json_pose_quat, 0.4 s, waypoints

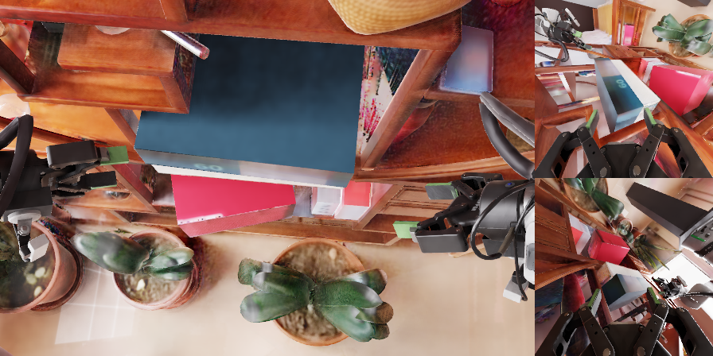R 335 -205 567, 11 68 -73, -70 57 42, 91. L 365 216 553, 31 -85 -42, -15 39 -91, 90. Camera 164 -16 1291, 27 2 -96, 9 -100 0
{"right": {"position": [0.335, -0.205, 0.567], "rotation": [0.186, -0.339, 0.866, 0.318], "gripper": 0.091}, "left": {"position": [0.365, 0.216, 0.553], "rotation": [0.091, -0.149, 0.830, -0.530], "gripper": 0.090}}

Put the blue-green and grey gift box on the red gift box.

{"right": {"position": [0.351, -0.163, 0.554], "rotation": [0.130, -0.003, 0.872, 0.472]}, "left": {"position": [0.364, 0.215, 0.552], "rotation": [0.093, -0.150, 0.829, -0.530]}}
